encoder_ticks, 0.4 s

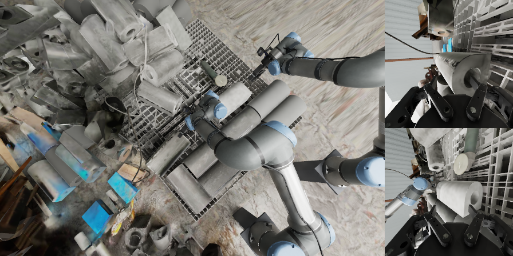R joints -99 -145 -85 -56 146 -20, 659 -272 186, -2 84 -55, 1 -55 -84, 87. L joints -98 -158 -71 -81 151 -45, 649 259 116, -19 91 -37, 8 -36 -93, 88. Camera 458 331 1204, 17 -14 -97, -61 -79 1
916,395,1084,1409,3707,1820,87,936,250,1235,1131,3768,1540,88

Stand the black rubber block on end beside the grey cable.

916,395,1084,1409,3707,1820,88,940,251,1229,1142,3770,1545,88
